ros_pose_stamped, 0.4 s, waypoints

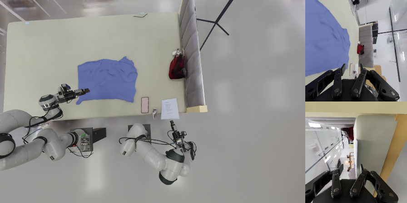R 92 -646 26, 96 25 -7, -8 3 -100, 64. L 422 99 234, 30 -91 -30, 0 -31 95, 55. Camera 183 -469 1315, 10 0 -100, -6 -100 -1
right_pose: {position: {x: 0.0919, y: -0.6463, z: 0.0261}, orientation: {x: -0.567, y: 0.460, z: -0.403, w: 0.552}}
right_gripper: {position: 0.0639}
left_pose: {position: {x: 0.4219, y: 0.0986, z: 0.2335}, orientation: {x: 0.800, y: 0.091, z: 0.122, w: 0.580}}
left_gripper: {position: 0.0554}

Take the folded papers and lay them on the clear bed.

right_pose: {position: {x: 0.0927, y: -0.6571, z: 0.0117}, orientation: {x: -0.578, y: 0.449, z: -0.416, w: 0.540}}
left_pose: {position: {x: 0.4218, y: 0.0985, z: 0.2336}, orientation: {x: 0.801, y: 0.092, z: 0.122, w: 0.579}}
left_gripper: {position: 0.0548}
